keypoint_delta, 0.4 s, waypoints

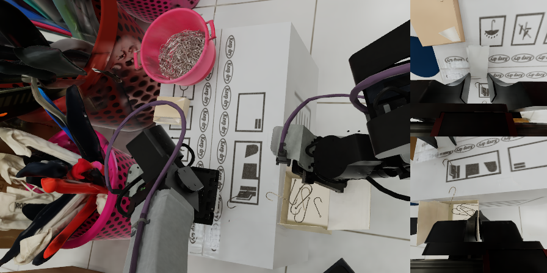R -171 729 108, -87 49 5, 14 15 98, 2. L -344 674 66, -46 89 3, 14 4 99, 42. Camera 697, -45 86 24, 89 46 0

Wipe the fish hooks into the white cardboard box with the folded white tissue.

R501502500503504505502502496 L501500500493499458505502540
